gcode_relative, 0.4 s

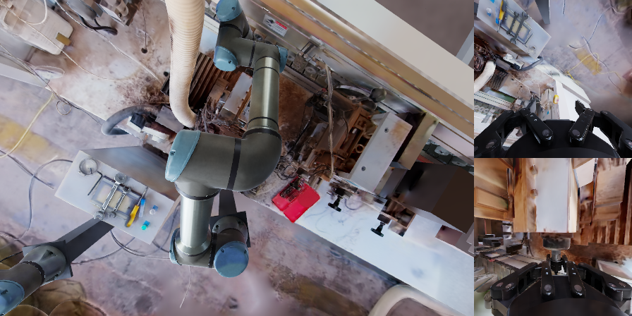R 693 -590 333, -27 -37 -89, 54 71 -46, 29. L 373 445 784, 46 3 -89, -1 100 3, 88. Camera 397 -401 1280, -9 -6 -99, -14 -99 7

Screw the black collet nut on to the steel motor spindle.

T1 G91 G1 X-1.4 Y0.6 Z0.6 A0.0 B0.0 C0.0 S0.0
T2 G91 G1 X0.0 Y0.0 Z0.0 A0.0 B0.0 C0.0 S87.6
